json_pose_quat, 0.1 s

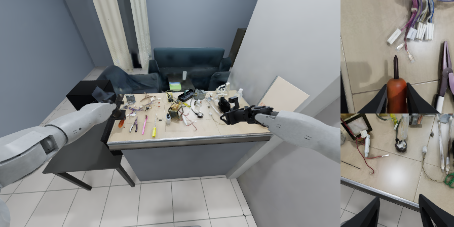R 621 -287 213, 65 27 -71, 36 -93 -3, 50. L 790 395 49, 37 -10 -92, -12 -99 5, 24. Base. Head -3 45. Camera 162 56 704, 71 -3 -70, -4 -100 0
{"right": {"position": [0.621, -0.287, 0.213], "rotation": [0.081, -0.909, -0.163, -0.374], "gripper": 0.050}, "left": {"position": [0.790, 0.395, 0.049], "rotation": [0.038, 0.979, -0.055, 0.191], "gripper": 0.024}, "base": [0.000, 0.000, 0.000], "head": [-0.046, 0.778]}

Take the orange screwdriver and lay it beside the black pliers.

{"right": {"position": [0.620, -0.289, 0.213], "rotation": [0.077, -0.910, -0.166, -0.371], "gripper": 0.051}, "left": {"position": [0.793, 0.399, 0.046], "rotation": [0.027, 0.980, -0.055, 0.191], "gripper": 0.000}}
